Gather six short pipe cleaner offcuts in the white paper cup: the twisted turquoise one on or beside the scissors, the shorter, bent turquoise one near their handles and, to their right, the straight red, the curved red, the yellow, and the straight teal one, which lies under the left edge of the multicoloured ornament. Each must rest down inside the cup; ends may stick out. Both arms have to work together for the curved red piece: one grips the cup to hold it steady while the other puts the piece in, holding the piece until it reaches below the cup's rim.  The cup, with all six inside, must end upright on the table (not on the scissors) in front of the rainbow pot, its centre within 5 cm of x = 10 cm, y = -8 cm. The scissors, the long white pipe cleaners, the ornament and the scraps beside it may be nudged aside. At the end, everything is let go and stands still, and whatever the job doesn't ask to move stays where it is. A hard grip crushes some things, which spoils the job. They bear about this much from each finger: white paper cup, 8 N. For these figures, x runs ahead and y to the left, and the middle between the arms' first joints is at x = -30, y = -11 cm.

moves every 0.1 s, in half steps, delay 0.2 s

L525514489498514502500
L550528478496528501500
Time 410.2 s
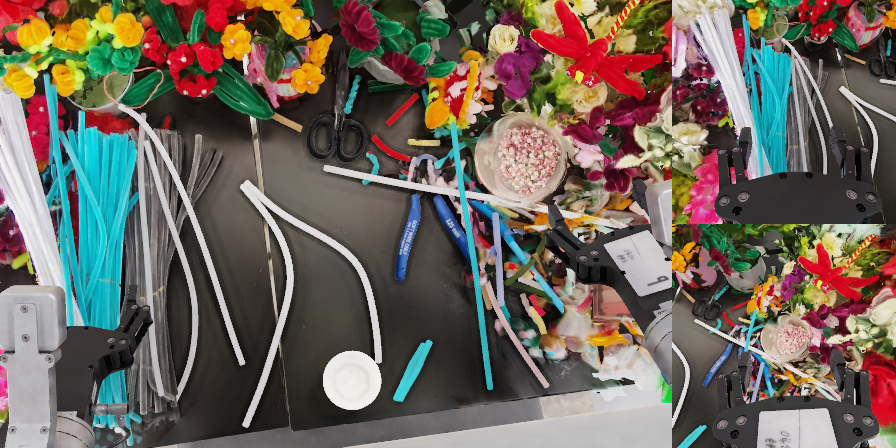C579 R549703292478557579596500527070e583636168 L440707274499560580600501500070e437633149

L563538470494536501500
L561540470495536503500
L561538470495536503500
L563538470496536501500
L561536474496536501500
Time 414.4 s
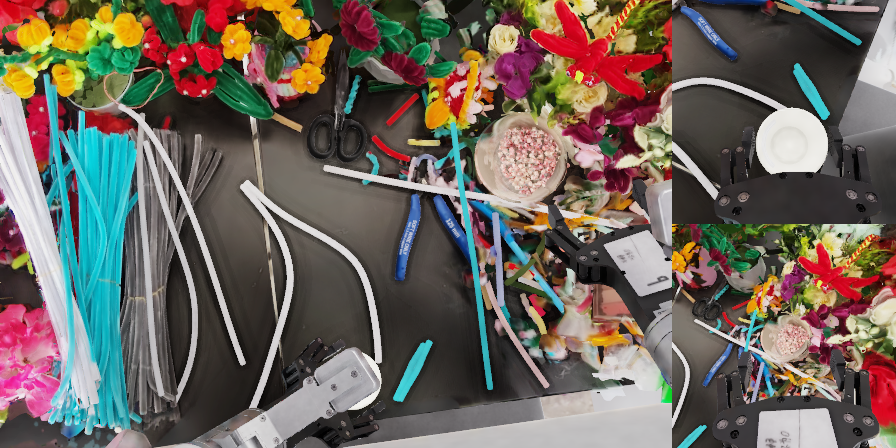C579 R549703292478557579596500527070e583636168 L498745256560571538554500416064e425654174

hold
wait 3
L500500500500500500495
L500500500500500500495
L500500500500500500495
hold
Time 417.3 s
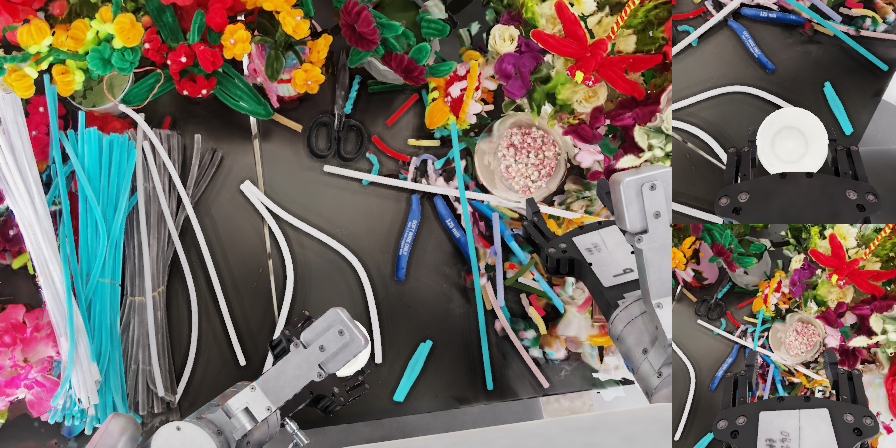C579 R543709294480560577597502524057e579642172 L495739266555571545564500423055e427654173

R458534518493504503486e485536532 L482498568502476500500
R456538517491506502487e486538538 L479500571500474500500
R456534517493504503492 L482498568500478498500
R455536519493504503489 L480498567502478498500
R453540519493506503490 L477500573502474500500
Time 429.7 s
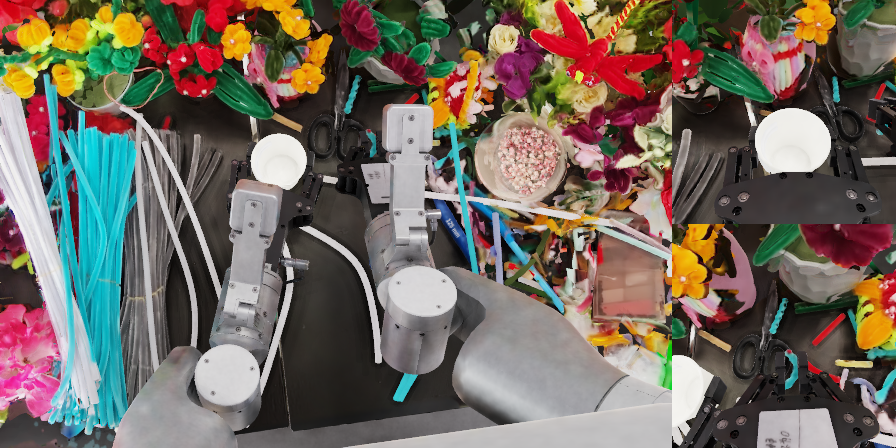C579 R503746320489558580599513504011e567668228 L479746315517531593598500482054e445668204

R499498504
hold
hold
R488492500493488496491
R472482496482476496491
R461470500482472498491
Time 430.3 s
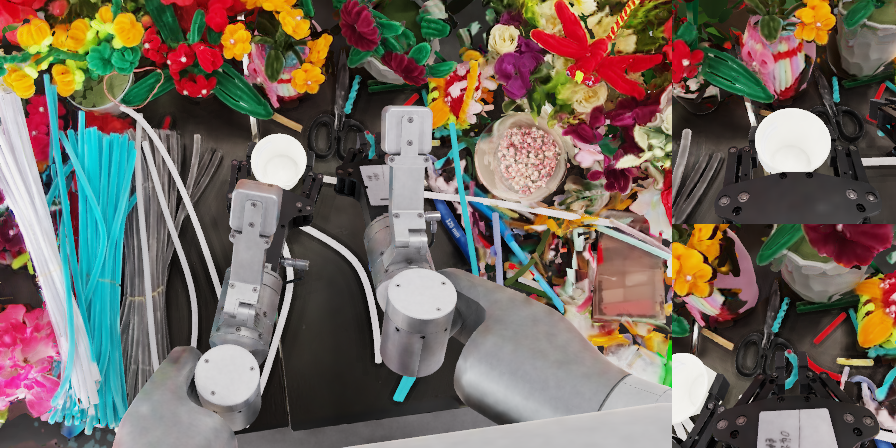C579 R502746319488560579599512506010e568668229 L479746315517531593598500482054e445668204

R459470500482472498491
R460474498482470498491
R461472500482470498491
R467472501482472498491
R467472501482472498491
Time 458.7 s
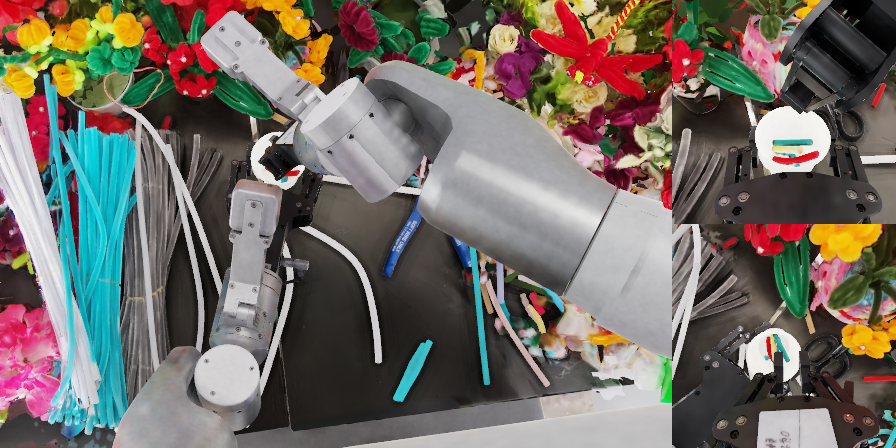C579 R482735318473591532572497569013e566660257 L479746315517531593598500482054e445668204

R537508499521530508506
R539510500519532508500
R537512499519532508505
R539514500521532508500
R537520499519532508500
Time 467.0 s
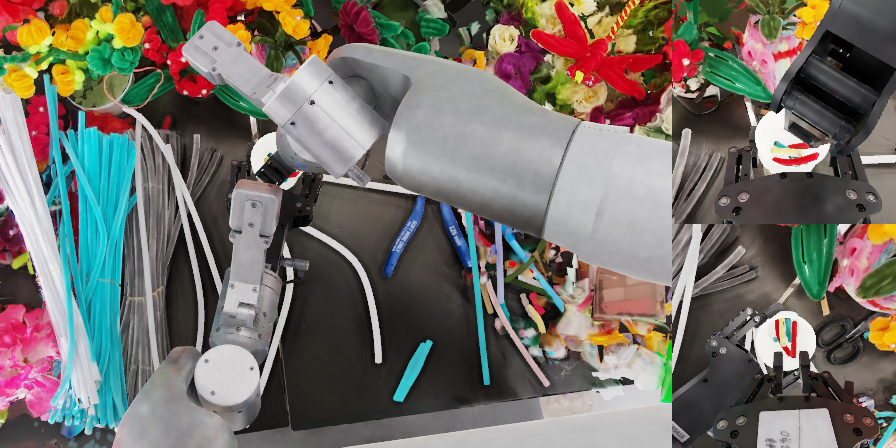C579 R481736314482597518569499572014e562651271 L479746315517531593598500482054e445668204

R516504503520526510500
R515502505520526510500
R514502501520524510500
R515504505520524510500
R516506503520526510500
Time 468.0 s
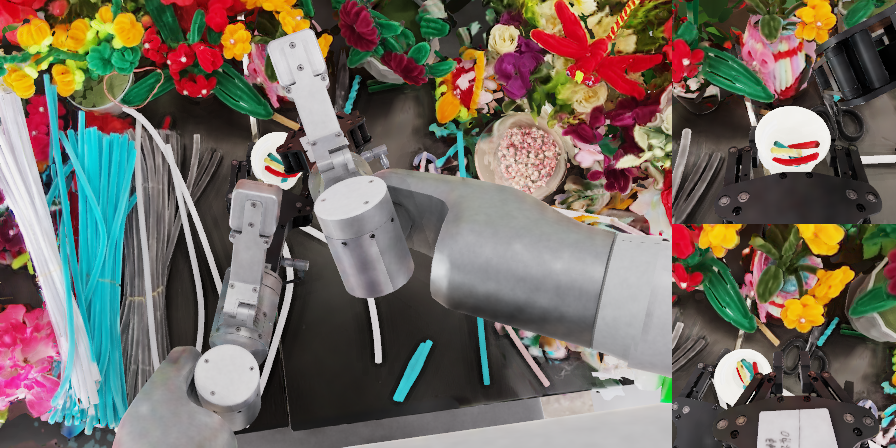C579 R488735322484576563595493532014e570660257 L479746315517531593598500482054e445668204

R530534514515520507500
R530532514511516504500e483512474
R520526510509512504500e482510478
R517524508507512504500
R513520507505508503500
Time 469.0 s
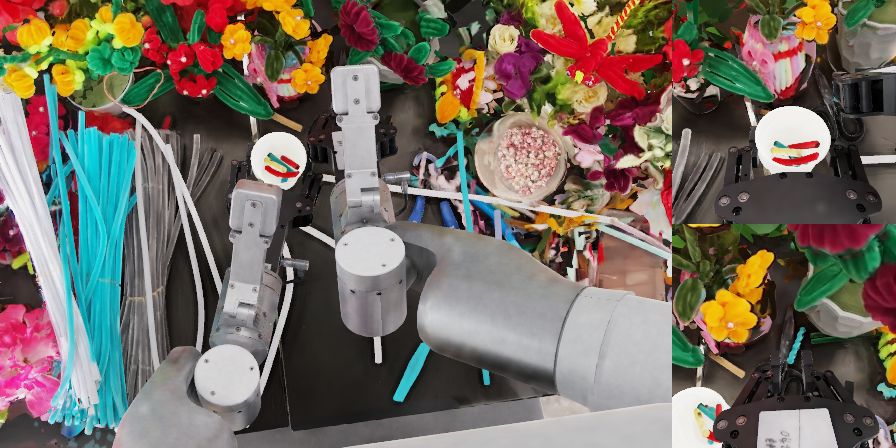C579 R497743328495559580600499507018e564664248 L479746315517531593598500482054e445668204

R505510503502504500500
R502506500
hold
hold
hold
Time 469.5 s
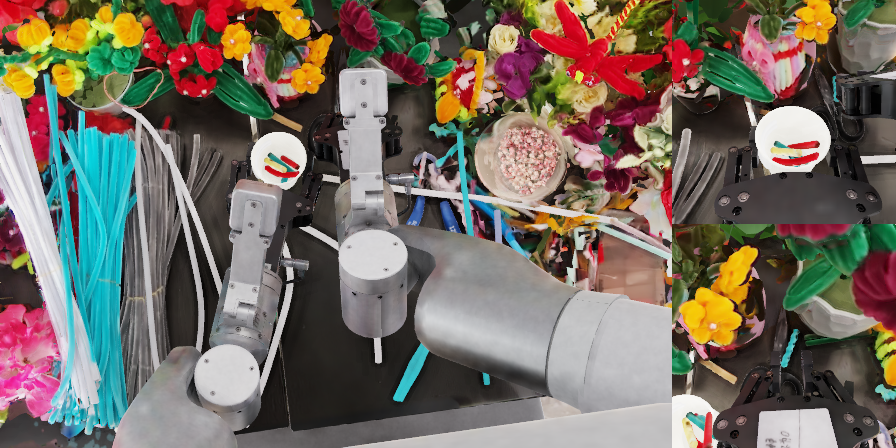C579 R499745329497558582600499505018e562665248 L479746315517531593598500482054e445668204

R498516520
R498530540
R501520535
R502516519
R500520512
R501518506
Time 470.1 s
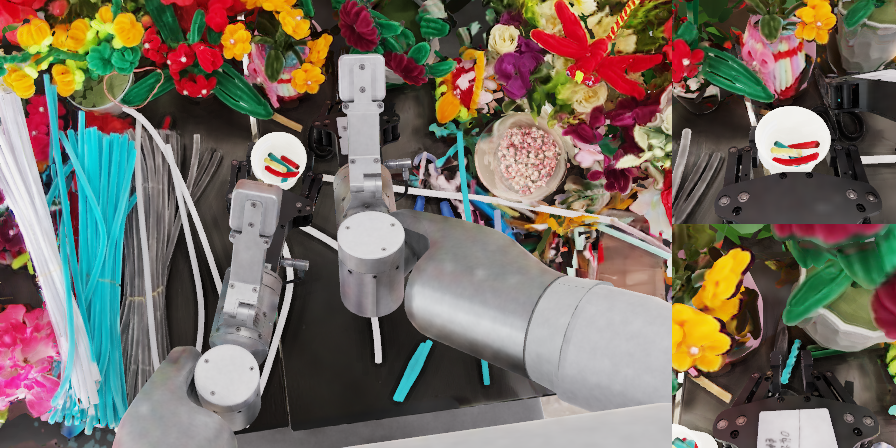C579 R498749334496558582600500505018e557664250 L479746315517531593598500482054e445668204

R502510500
R500506498502500500482
R500504500500500500482
R498504498500500500491
hold
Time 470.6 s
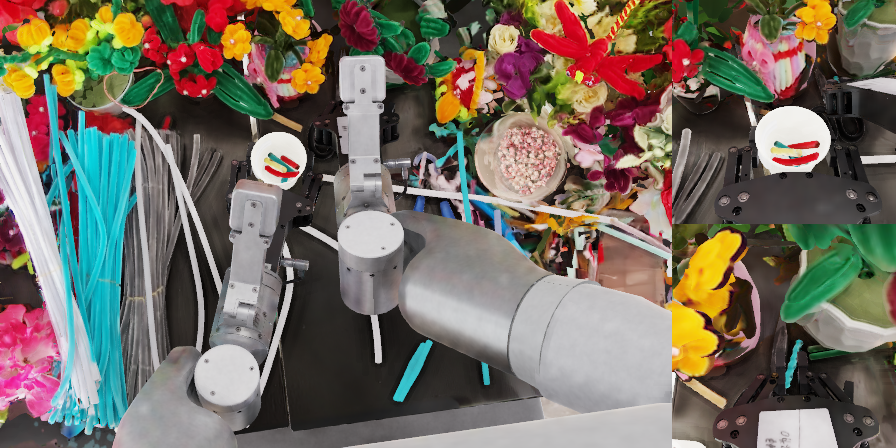C579 R499752335497557582600500504008e553664250 L479746315517531593598500482054e445668204

R498490500
R500478500
R499464494
R497458487
R494474489
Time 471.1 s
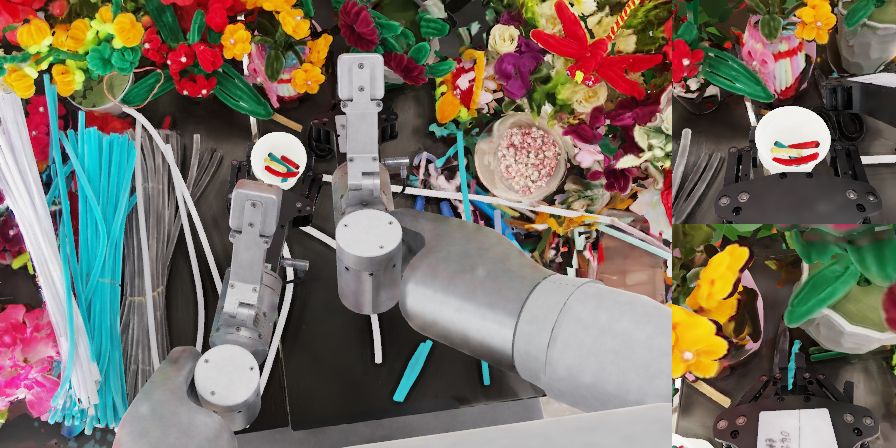C579 R498750334497557582600500504006e555664250 L479746315517531593598500482054e445668204

R497492495
hold
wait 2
R488490479488490500496
R475478462475480501496
R468468459471476504496
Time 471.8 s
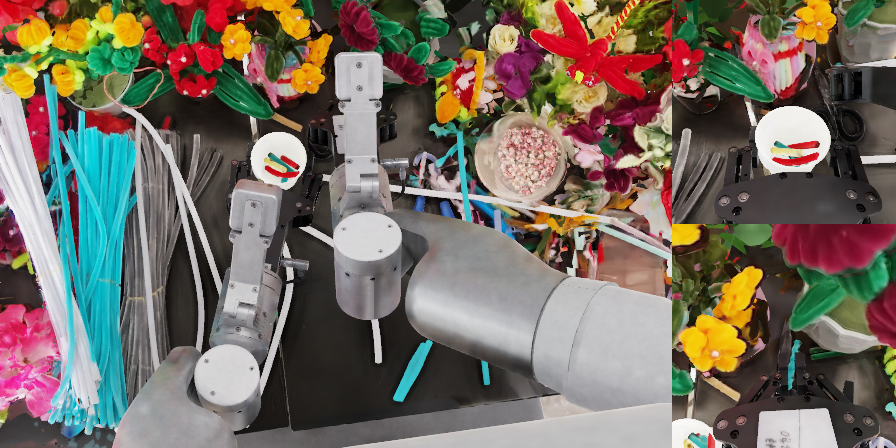C579 R497746332496559581600500506006e560664250 L479746315517531593598500482054e445668204

R469466463471476504496
R467464473473476505496
R468464479473478505496
R470466488473478505496 Le486500507
R471468494473476505496 Le486500509
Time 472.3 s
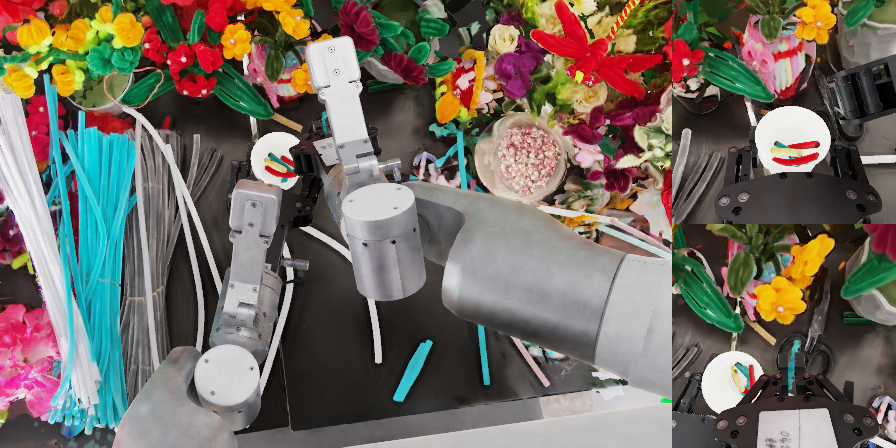C579 R490740321480578559596505526005e571662253 L479746315517531593598500482054e445668204

R474470497473478505496
R476472499473478505496
R466482489479482504496
R457492481483486503496e465500509
R462516478489492502496e466508497
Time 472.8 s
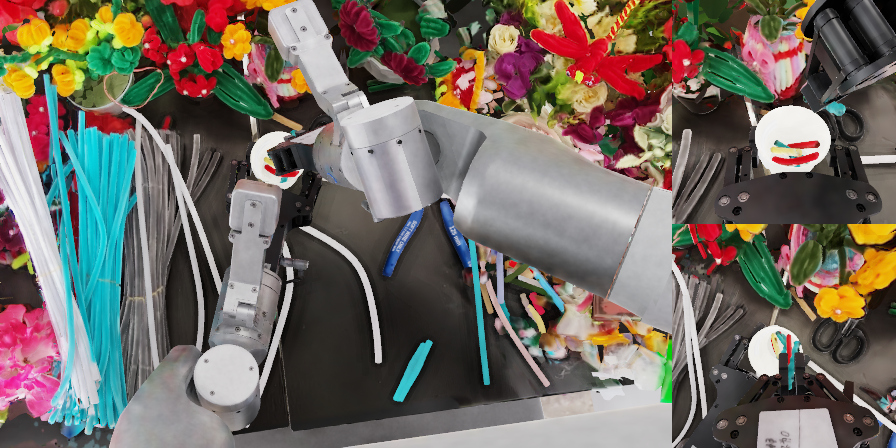C579 R483735316468590531589517542005e572658261 L479746315517531593598500482054e443668205

R481532492
R497544493
R497542495
R498530498 Le488500508
R500520498 Le488500510
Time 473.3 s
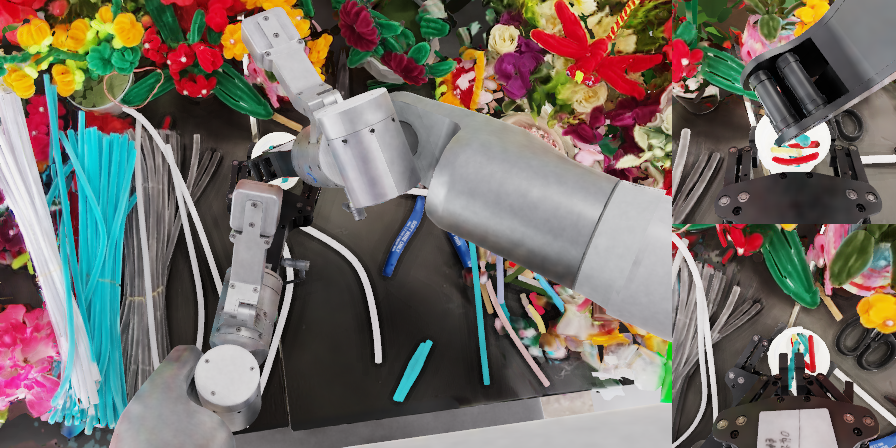C579 R477740313466591524587521545005e567658261 L480746315517531593598500482054e443668205

R498508500500500500514
R498502500500500500509
R496500499500500502507
hold
hold
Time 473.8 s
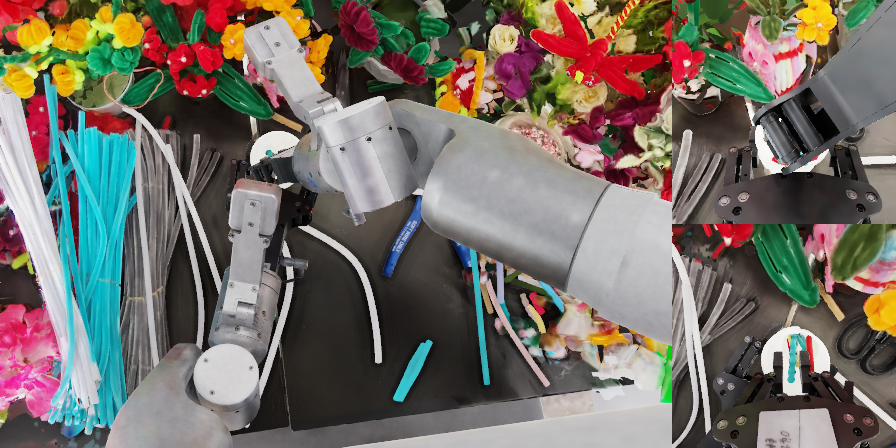C579 R477744313466591524587521545014e566658261 L479746315517531593598500482054e441668206

hold
R500486500
R500472500
R503456507
R508448510
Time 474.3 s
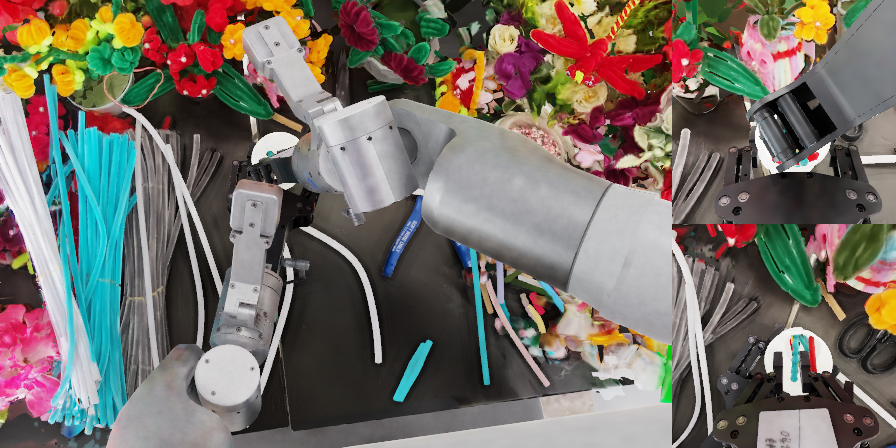C579 R477742313466591524587521545014e566658261 L480746315517531593598500482054e441667206

R528450504507514493500 L500500500500500500515
R544456497515526487500 L500500500500500500515
R545466479513530488500 L500500500500500500510
R547468479513532488500e506526442
R549466481515532487500e498526442
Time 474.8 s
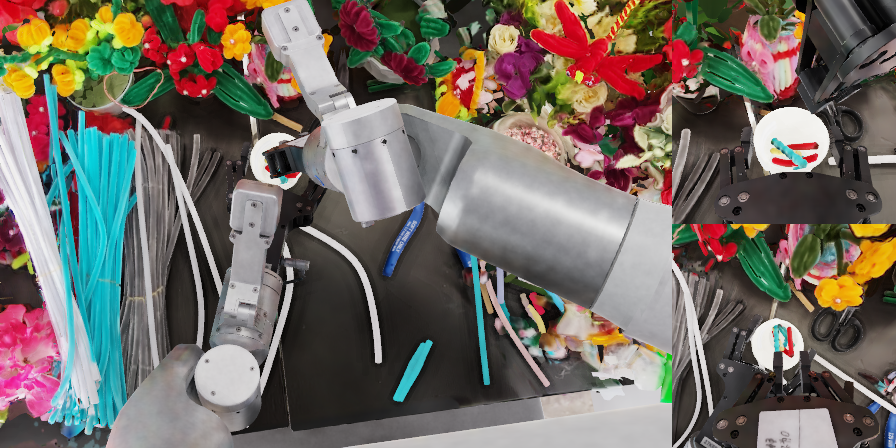C579 R484732314476591534593512535014e570660257 L480746315517531593598500482068e441667206

R543466478513532488500
R522480484507518495500 L495492474e477496481
R502492492 L490482449e464490456
L493474433
Re491506484 L496468442
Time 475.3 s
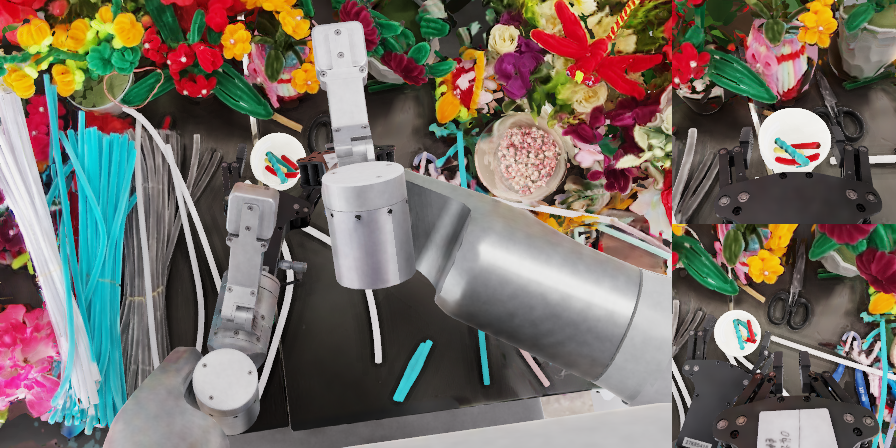C579 R495725310494588547599500513014e571664247 L478744313517531594598500483068e439667204

Re490508482 L496470458
R496500497 L498472471
L498474479
L499476484
L499480485
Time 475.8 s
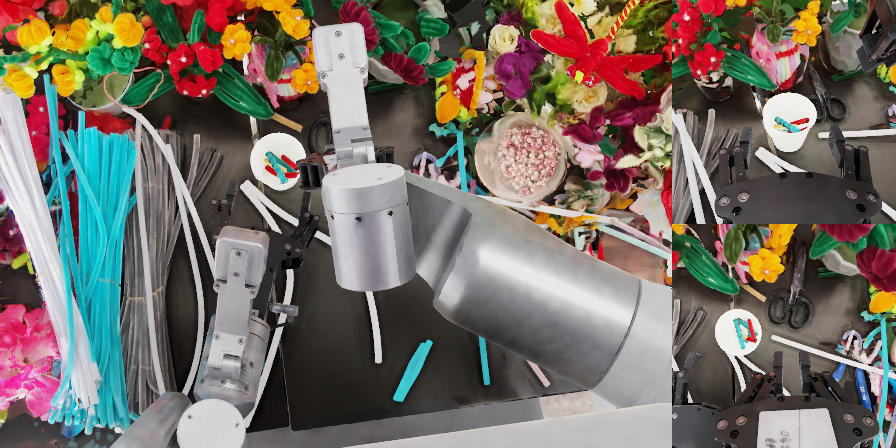C579 R495725310494588547599500513014e570665245 L477737303517531593598500482068e431664193

Re488508481 L500484488
Re486508479 L500488492
R497502495 L498490491
L498490491
L498490491
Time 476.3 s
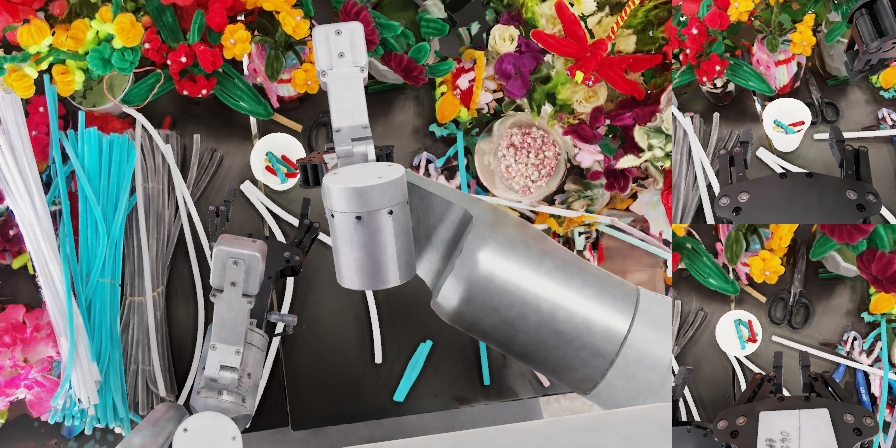C579 R495725310494588547599500513014e569666242 L477733300517531593598500482068e429662189

L499490494
Re489504485 L499494496
Re491504486
R501502496
hold
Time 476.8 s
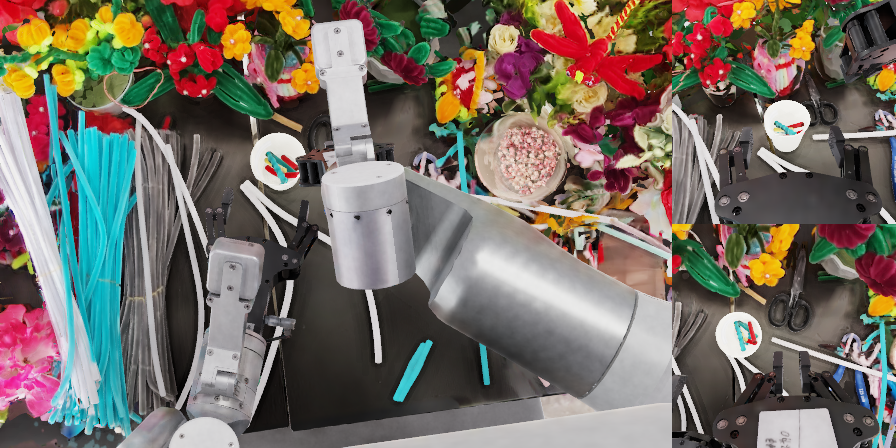C579 R494725311494588547599500513014e568666241 L476731299517531593598499482068e427661187

hold
hold
hold
hold
hold
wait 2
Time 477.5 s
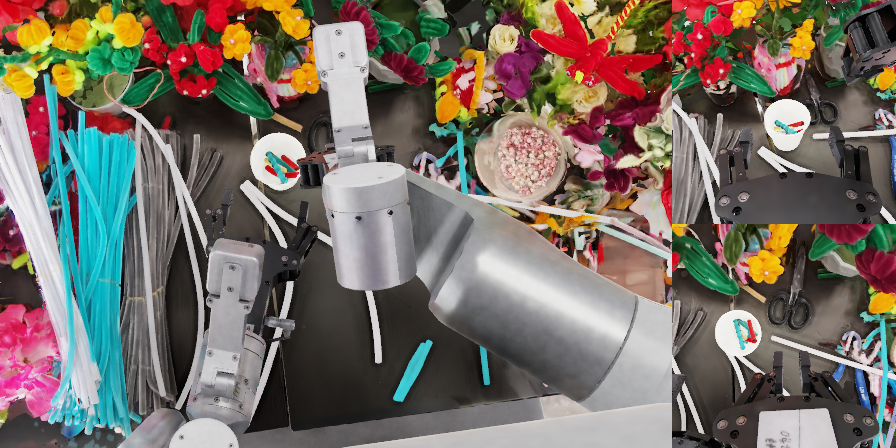C579 R495725310494588547599500513014e568666241 L476731299517531593598500482068e427661187

hold
hold
hold
hold
hold
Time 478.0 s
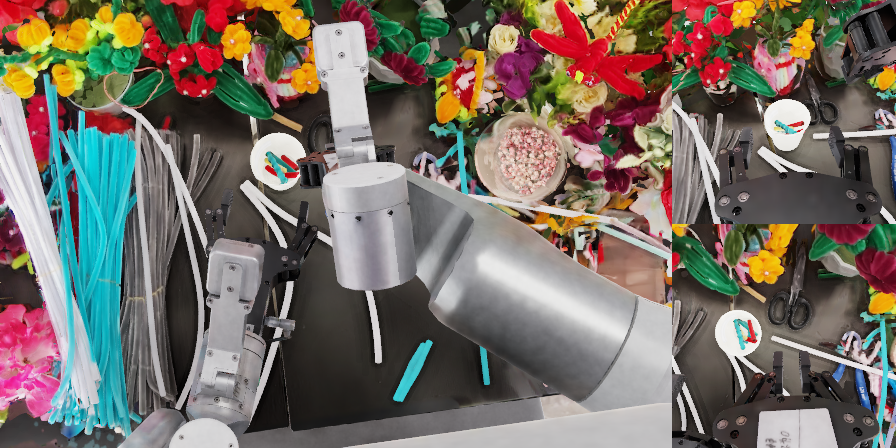C579 R495725310494588547599500513014e568666240 L476731299517531593598500482068e427661187

hold
hold
hold
hold
hold
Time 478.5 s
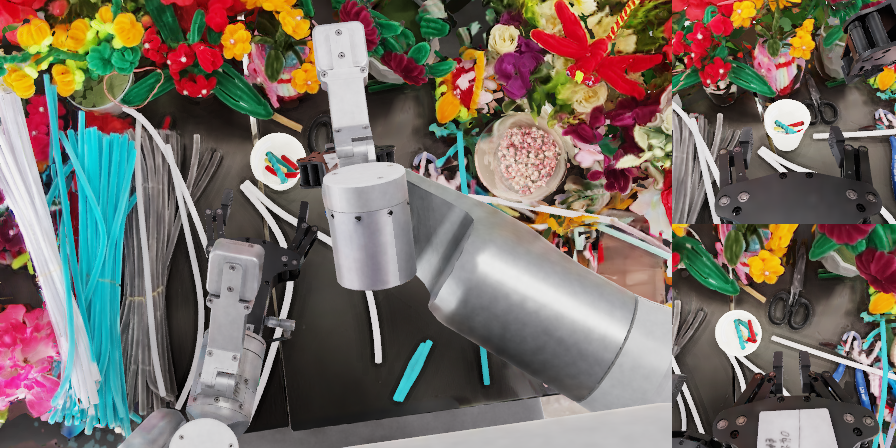C579 R495725310494588547599500513014e568666240 L476731299517531593598500482068e427661187

done
